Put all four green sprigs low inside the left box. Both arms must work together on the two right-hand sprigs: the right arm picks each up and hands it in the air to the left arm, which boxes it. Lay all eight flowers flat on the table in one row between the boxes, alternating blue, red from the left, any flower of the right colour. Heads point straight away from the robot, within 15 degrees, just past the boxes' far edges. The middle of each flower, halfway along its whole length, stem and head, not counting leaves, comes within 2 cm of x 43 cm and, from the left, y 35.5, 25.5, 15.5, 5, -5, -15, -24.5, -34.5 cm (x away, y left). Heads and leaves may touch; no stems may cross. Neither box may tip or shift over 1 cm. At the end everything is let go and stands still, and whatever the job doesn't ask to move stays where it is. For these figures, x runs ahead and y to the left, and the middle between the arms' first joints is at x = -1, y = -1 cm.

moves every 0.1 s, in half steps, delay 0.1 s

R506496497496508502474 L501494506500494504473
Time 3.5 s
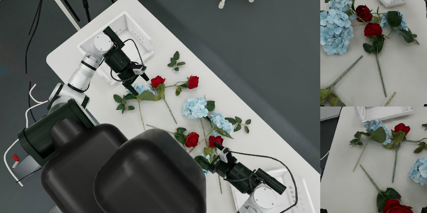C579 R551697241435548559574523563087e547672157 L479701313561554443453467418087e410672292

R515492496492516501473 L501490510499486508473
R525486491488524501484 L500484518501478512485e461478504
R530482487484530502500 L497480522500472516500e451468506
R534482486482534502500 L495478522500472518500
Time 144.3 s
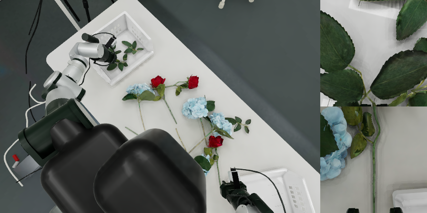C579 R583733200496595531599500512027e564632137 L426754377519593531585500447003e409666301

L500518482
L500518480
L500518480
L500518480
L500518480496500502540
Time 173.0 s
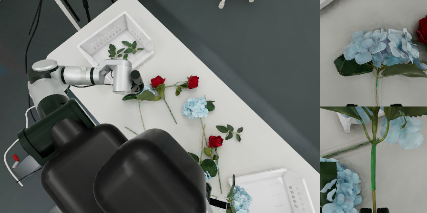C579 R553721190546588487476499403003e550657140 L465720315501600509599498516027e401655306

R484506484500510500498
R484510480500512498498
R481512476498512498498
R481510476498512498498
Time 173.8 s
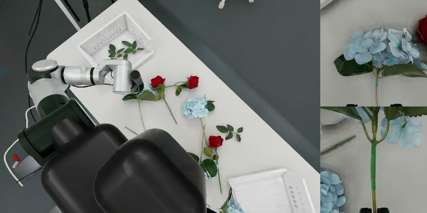C579 R546725182545587480460499408003e540660135 L465720315501600509599498516027e401655306

R495530495502504498498
R493530493500504500498e467510492
R493530493500504500498e461510491
R495528493
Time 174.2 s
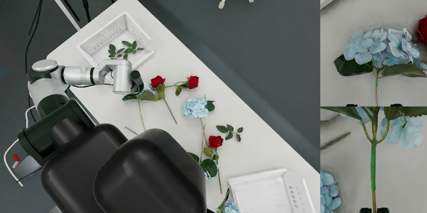C579 R545731180545586479457500410003e536661134 L465720315501600509599498516027e401655306

R495528493500504500498
R495526495
R496528498e470508498
R496530500e468510498
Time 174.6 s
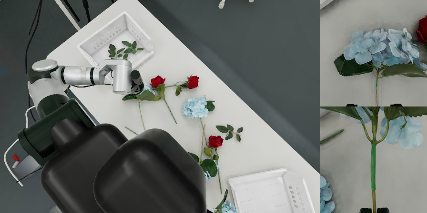C579 R545736179545586478456500410003e533663134 L465720315501600509599498516027e401655306

R498530500
R500530502
R502530502
R502530504
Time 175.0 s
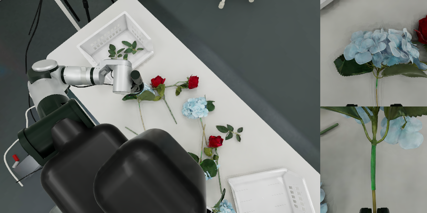C579 R544742179545586477455500411003e528664134 L465720315501600509599498516027e401655306

R500528504e477510505
R500526504e475510505
R498526500
R500524500
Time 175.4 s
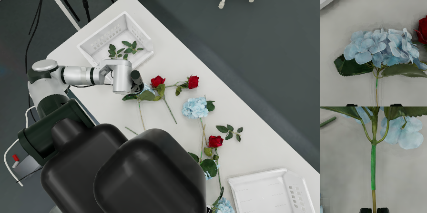C579 R544748179545586477455500411003e526666136 L465720315501600509599498516027e401655306

R502522502
R502516504
R500514504
R500514504
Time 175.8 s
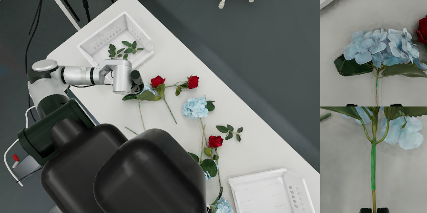C579 R544751179545586477455500411003e525667136 L465720315501600509599498516027e401655306

R502516504
R500514504
R499514506
R499512506
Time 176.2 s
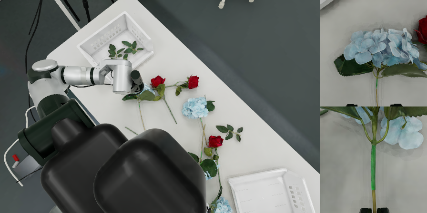C579 R544754179545586477455500411003e525668137 L465720315501600509599498516027e401655306

R499510506
R500506504
R500506504
R500508504
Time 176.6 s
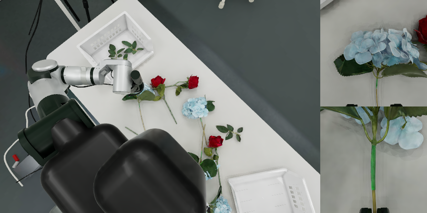C579 R544755179545586477455500411003e524669138 L465720315501600509599498516027e401655306

R500510504
R501508506
R501508506
R499508506e490504503
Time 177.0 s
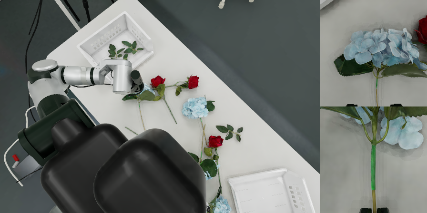C579 R544757179545586477455500411003e524669138 L465720315501600509599498516027e401655306

R500508504e488504503
R500508500
R500508500
R500508502
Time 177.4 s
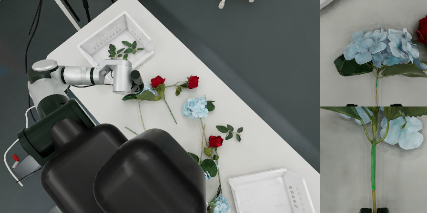C579 R544758179545586477455500411003e523670139 L465720315501600509599498516027e401655306

R500508504
R500506504
R502504504
R502502504
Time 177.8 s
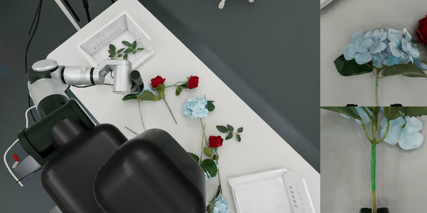C579 R544759179545586477455500411003e523670139 L465720315501600509599498516027e401655306

R502500504502500498522
R502500504502500498522
R500502504502500500516
hold
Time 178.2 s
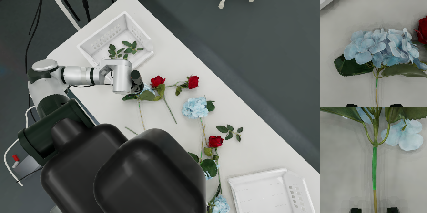C579 R544759179545586478455501411022e523670139 L465720315501600509599498516027e401655306

hold
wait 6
R487478505 L504482500496504498500
R477456509 L506466501493510493500
R481456506498498500500 L514470504495510491524
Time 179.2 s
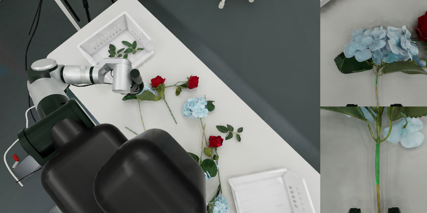C579 R542755181545587479455502411024e522670139 L466717315503600506599496513027e401653307

R490466501 L514484504497508494524
R496470498498496498500 L518488502496508496513e504486515
R496470498 L519488506496506496500e508484517
R496468498498496500500 L518488504496506496500
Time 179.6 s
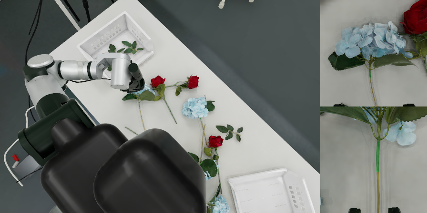C579 R541749182546586479457502410024e521668137 L469714316507600503599492508050e401650309

R496468498498494500500e483490488 L518490504496508496500
R496470498e479490488 L520488504497508494500
R496476498 L516490504496504496500
R505480507498496498540 L516490504496504496500
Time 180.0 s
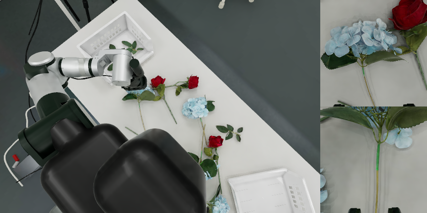C579 R540744182546586480459501409024e519667135 L472712316510599500599490504050e402649311

R515482512498492498540 L519490506497506494500
R518482518500492498540 L523490507497508494500
R518482518498492498526e492504503 L524490505497508494500
R518482518498492498514e486504502 L526490505495508493500
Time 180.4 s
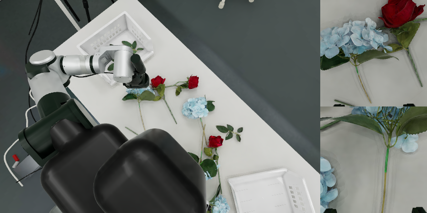C579 R543740186549586483466501406079e520667135 L476710317514599497599486498050e404649313

R514482516500494500500 L526490503495506495500
R516482516500494500500 L526488505497506494500
R513486510 L516492500496506496500
R517492512498496498500e487506507 L516494502496504496500
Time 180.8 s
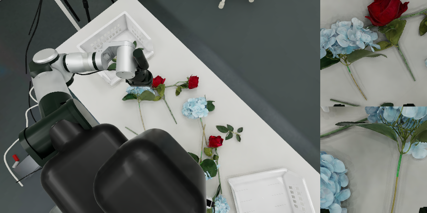C579 R545737189549586485469501405082e519668136 L480708318517598493598482494050e407650314

R518498516498494498500e485510510 L522492503496506496500
R518500520 L524490503497506494500
R520498522500496498500 L522492501495508493500
R521498525500494498500 L522492501495508495500
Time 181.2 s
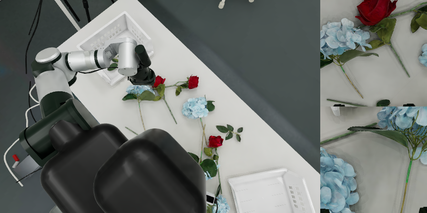C579 R548737193550585487473501404082e519670139 L484707319520597489597479490050e409650315

R522498521498494500500 L526490503496506496500
R522498521498494500500e490512515 L524490503496506496500
R520498520e484512514 L520492502495506495500
R518500520500498498500 L520492500495506495500
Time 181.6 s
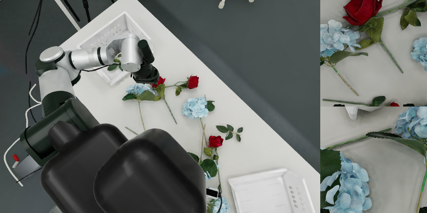C579 R552737197551585488477500403082e520672141 L488705320523596487596476487050e412650316

R520498522500494498500 L522492501497506494500
R520498522500494498500 L522492501497508494500
R522498523500494498500e498510516 L522492503495508495500
R521500525e494512517 L522492503495506495500
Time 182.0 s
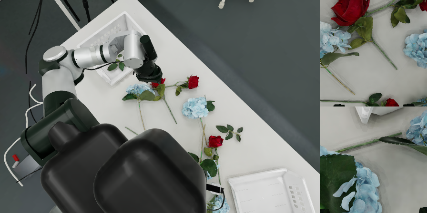C579 R555737201552585490481501402082e520674144 L492703320525595483594472483050e415651317

R519500524500496500500 L522492501495506495500
R521498525500494500500 L522492501495508495500
R520498520500494498500 L520492500496508496500
R520498520e498508516 L520492500496506496500
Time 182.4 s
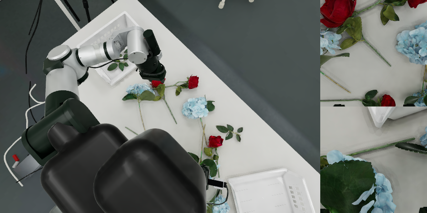C579 R559737207552585493485501401082e521677148 L497701321528594478592468478050e419651319

R520498522500494500500e496510518 L522492501495506495500
R521498527502494498500 L522492501495508493500
R521498525500494498500 L522492501497508494500
R519500524 L522492501496506496500
